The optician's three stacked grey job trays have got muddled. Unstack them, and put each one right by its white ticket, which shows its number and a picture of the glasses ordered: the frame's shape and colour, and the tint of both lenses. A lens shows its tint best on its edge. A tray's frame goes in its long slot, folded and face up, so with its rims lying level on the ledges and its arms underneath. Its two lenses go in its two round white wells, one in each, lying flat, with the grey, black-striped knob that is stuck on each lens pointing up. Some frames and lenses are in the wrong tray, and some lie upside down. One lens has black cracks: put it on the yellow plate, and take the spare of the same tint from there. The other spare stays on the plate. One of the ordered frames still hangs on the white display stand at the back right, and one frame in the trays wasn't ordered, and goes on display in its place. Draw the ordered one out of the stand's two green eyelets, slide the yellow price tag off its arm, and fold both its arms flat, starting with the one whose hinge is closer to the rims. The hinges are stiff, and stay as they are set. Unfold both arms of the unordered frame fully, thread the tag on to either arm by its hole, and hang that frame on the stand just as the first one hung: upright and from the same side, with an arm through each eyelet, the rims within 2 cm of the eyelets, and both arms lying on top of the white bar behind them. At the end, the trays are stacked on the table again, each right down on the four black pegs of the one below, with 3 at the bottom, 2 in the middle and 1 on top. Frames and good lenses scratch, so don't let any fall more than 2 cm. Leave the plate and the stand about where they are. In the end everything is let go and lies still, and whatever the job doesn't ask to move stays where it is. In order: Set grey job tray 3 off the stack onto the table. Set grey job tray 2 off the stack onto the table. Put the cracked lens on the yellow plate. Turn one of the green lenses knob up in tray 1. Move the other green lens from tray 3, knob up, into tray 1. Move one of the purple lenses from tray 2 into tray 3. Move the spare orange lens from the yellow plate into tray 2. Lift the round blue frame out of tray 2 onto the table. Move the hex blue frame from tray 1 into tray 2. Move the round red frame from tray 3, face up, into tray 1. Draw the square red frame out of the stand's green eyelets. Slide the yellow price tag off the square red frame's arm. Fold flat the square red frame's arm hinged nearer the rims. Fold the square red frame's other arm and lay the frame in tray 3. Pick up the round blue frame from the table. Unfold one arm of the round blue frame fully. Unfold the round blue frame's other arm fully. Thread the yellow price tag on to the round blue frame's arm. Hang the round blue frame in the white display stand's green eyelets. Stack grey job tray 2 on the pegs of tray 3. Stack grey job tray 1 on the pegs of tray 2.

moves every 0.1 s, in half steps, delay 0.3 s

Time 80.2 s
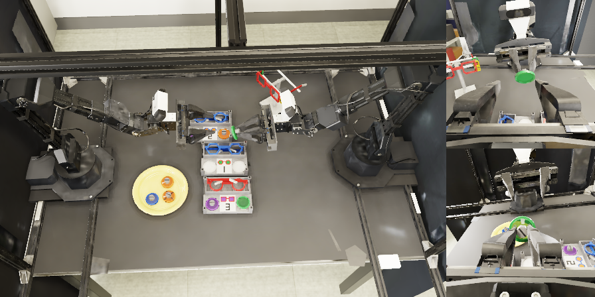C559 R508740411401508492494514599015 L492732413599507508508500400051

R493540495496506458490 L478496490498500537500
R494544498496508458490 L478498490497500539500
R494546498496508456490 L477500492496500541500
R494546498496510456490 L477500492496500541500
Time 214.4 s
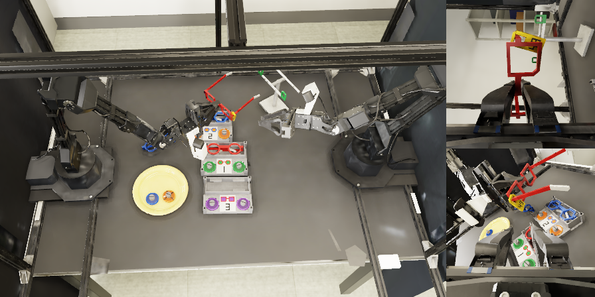C559 R526744424407520530536545582027 L496742439580495560504600502007

R482502485535532497500
R483500488533532497500
R486500487531534496500
R489502490529536495500
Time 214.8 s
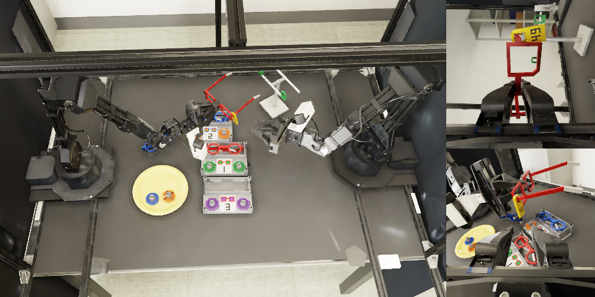C559 R522746420413513548550525583027 L496742439580495560504600502007

R484500503525534496500
R482498515520530498500
R488498517511522500500
R489496519504514501500
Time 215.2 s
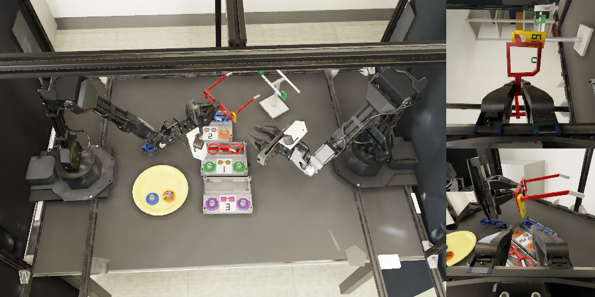C559 R519747418425505566566506575027 L496742438580495560504600502007

R490492522501508503500
R488492523
R488492521
R489494519
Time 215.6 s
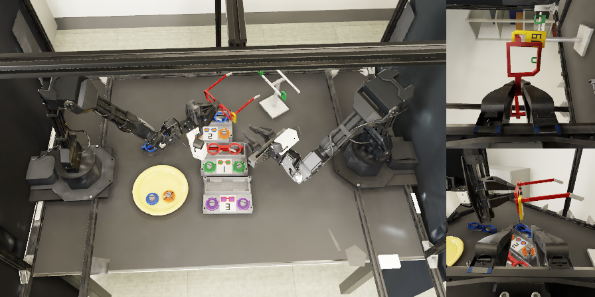C559 R516748419432501573573500568027 L497742438580495560504600502007

R490494518
R490492516
R495492513
R497492509
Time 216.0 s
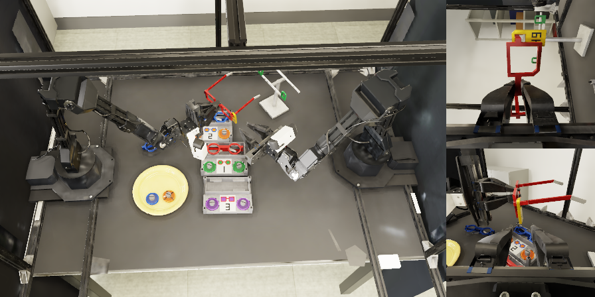C559 R514748421432501574574500568027 L497742438580495560504600502007

R497492508
R499492508
R500492506
R500492506
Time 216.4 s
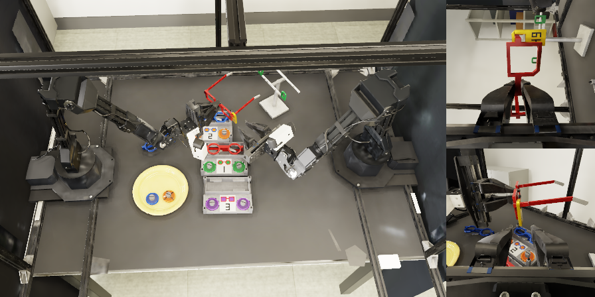C559 R513748422432501574574500568027 L497742438580495560504600502007

R500494506
R502494505
R501494503
R501496503
R501496503
hold
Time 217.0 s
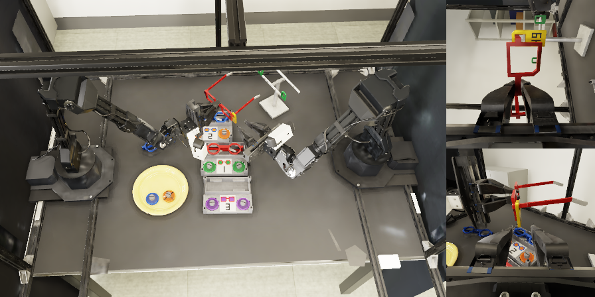C559 R513747423433501574574500567027 L497742438580495560504600503007

hold
hold
hold
hold
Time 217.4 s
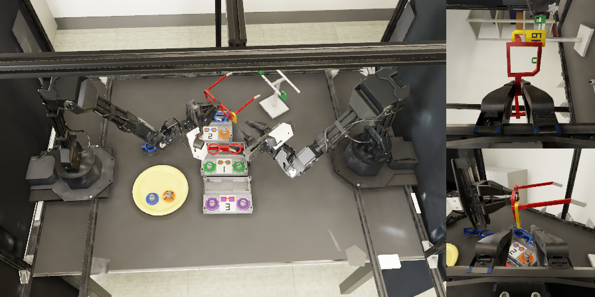C559 R513747423433501574574501567027 L497742438580495560504600503007

R494502504501502498500
R487502508
R481506512
R480508514501504498500
R482510510
R484512509
R485510507
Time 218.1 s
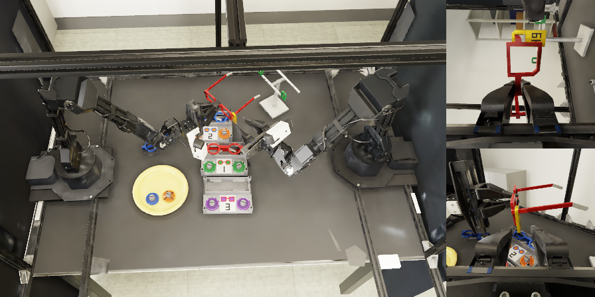C559 R511746425434500575575501566027 L497742438580495560504600503007

R485510507
R485510507501502498500
R490508505
R493508502
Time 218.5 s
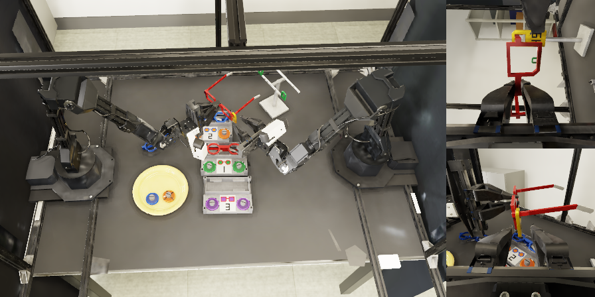C559 R509747427435500576576501565027 L497742438580495560504600502007

R496508499
R498510499
R498508499
R498508499
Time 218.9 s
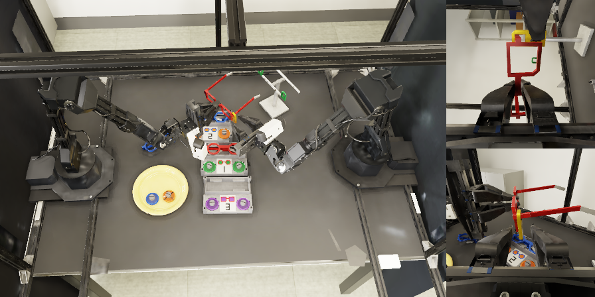C559 R508747428436500577577501564027 L497742438580495560504600502007

R498506499
hold
hold
hold
hold
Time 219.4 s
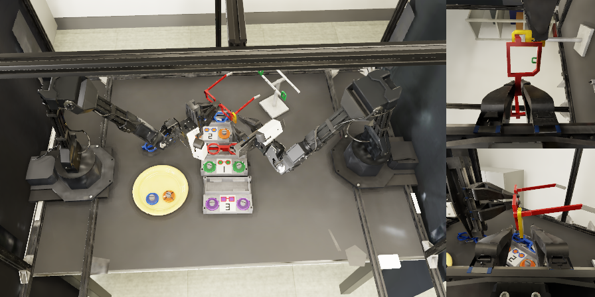C559 R507747428436500577577500564027 L497742438580495560504600502007

R500502500500500500473
R501502503500500500473
R500500500500500500486
hold
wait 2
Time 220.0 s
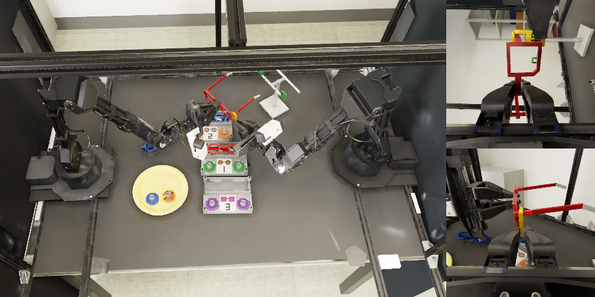C559 R507748428436501577577500564004 L497742438580495560504600502007

L494504494
L488506492
L476510479
L467512467
L461512461
L454508456
L450510455
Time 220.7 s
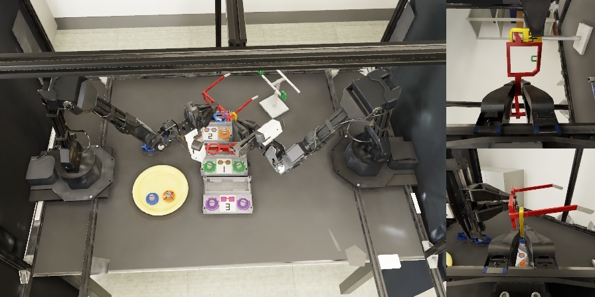C559 R507748428436501577577500564004 L494743437580495560504600503007

L450510455
L452506460
L454506463
L458498468
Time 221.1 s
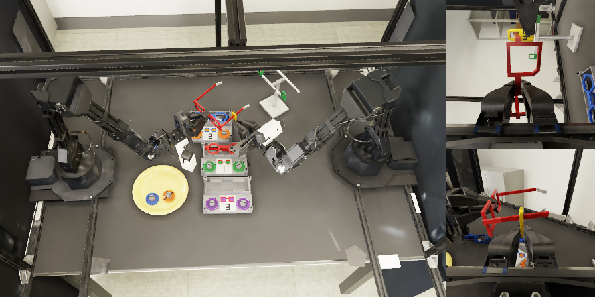C559 R507748428436501577577500564004 L487745430580495560504600503007

L462496470500500500494
L474496483
L476498483
L476500485
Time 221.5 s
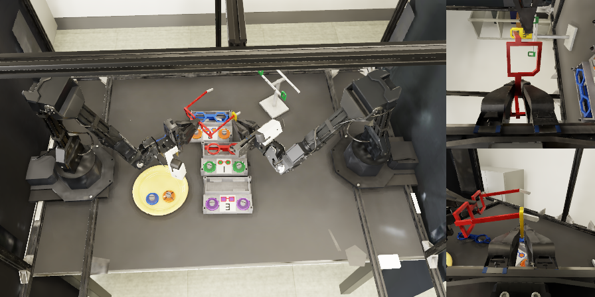C559 R507748428436501577577500564004 L481745423580494560505600503007

L477500481
L481502487
L483502488
L482504490
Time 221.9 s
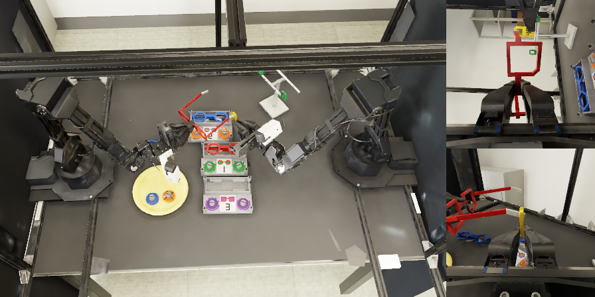C559 R507748428436501577577500564004 L477744420580494560506600503007

L481504487
L481506487
L484506490
L489506494
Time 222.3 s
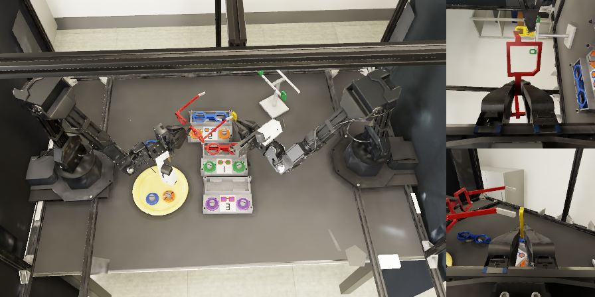C559 R507748428436501577577500564004 L475743418580494560506600502007

L494504498
L494504500
L494504498
L496504499
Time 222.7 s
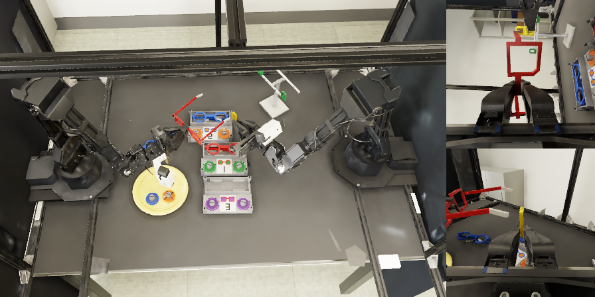C559 R507748428436501577577500564004 L473743417580494560506600502007

hold
hold
hold
hold
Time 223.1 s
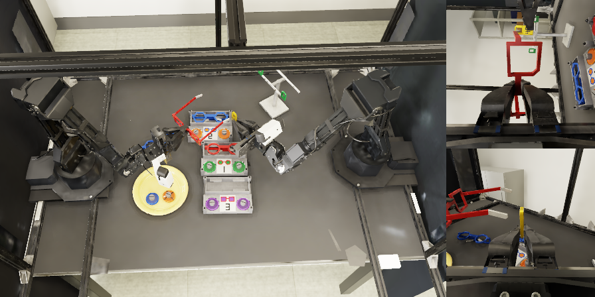C559 R507748428436501577577500564004 L473744417580494560505600503007

hold
R511500500494490498497
R521502501491480495497
R529504497484472492497
R530508498481466489497
R532512494479464488497 L499502504
R534516493477464488497 L499500508500498500494
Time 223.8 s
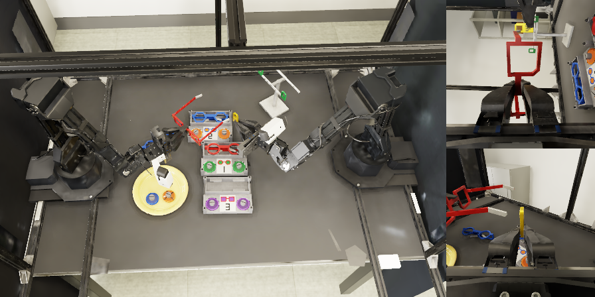C559 R509748427430504571571501570004 L473744417580495560505600503007

R537520492477466486497 L502502505500502500494
R537522490476466483497 L504502501499508502494
R541530487475466481497 L507508498499516504494
R542530489476468479497 L510510495496522505494
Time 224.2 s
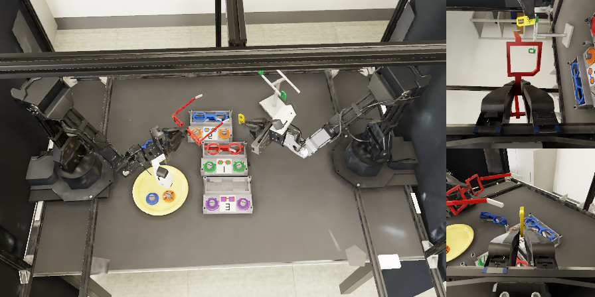C559 R514749426417517553555507583004 L473744417580494559505600503007

R546534489479470476497 L512512491496524505494
R547538487480470472497 L510510491496524505494
R550542486481472468497 L511510487496526505494
R551546486485474465497 L508512488497526508494
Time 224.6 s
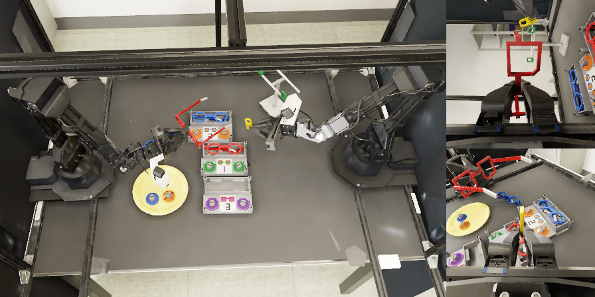C559 R520752423411532532538516591004 L474745415586496550503600502007

R545540486487476464497 L508512490497524508494
R539532490492478463497 L508512488495526507494
R537534492495480460497 L509512486495526507494
R533530490495482460497 L508512488497526508494
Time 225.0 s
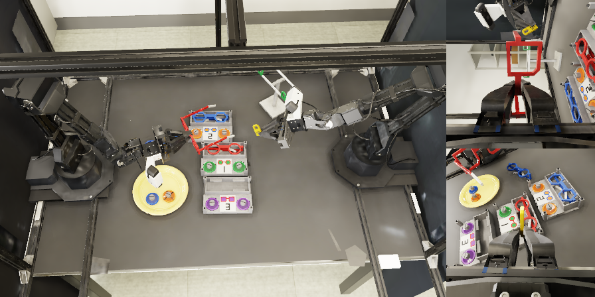C559 R527757421414550512526522594004 L476746412594500535500600501007

R534536493496484456497 L515508488498524506494
R534542493499484455497 L518502490497524503494
R530538492501484456497 L520508490498524506494
R530536487503482456497 L520514492497524508494
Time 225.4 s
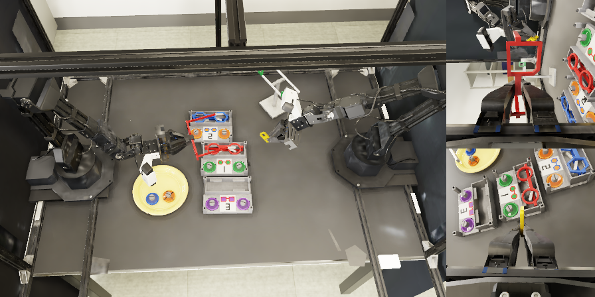C559 R535763419428569500519520596004 L478748409598504519496600499007

R527530490504484457497 L517514493497522508494
R526528492504484457497 L516510497498518506494
R524528491506484458497 L513504500499510502494
R524526491506484458497 L509502505
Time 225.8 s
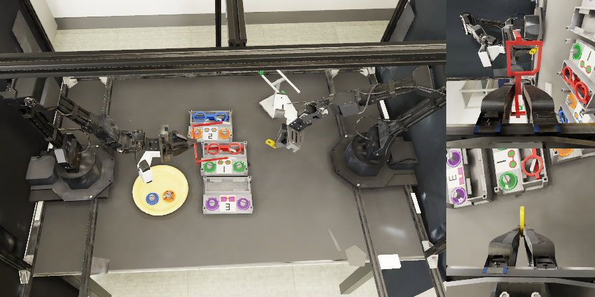C559 R541769417448585494513515598004 L480749406600508503493600499007

R524526491508486458497 L508498507
R522524493510486459497 L509496510
R519530494511486463497 L509498512
R515534493509488467497 L509498512
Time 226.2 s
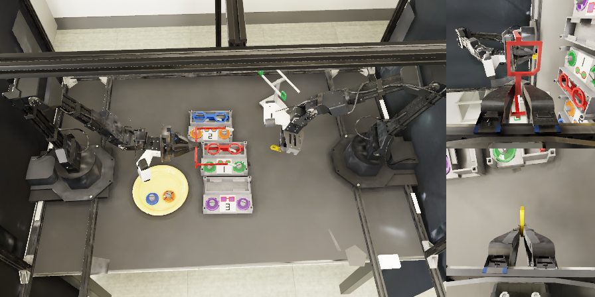C559 R545774416472596494507508599004 L480751404599510495490600500007

R513542494506494477497 L507496511
R510544495503496486497 L502500507
R510542497501498492497 L501500503
R511538498
